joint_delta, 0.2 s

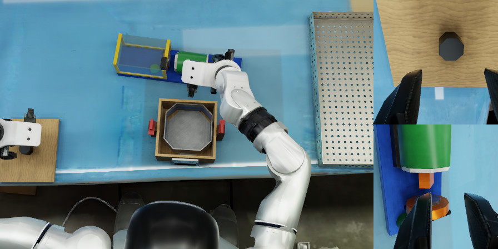R joints -92 -32 89 30 30 34 28, 441 -46 96, 57 20 -80, 82 -2 58, 25. L joints -77 98 -103 28 -22 -20 -65, 206 384 84, -1 0 -100, -99 -10 1, 50. Camera 81 -17 955, 24 2 -97, 10 -99 0

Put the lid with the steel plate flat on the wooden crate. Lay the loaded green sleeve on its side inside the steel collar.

R512507501511498493489501 L513493496504493498515500
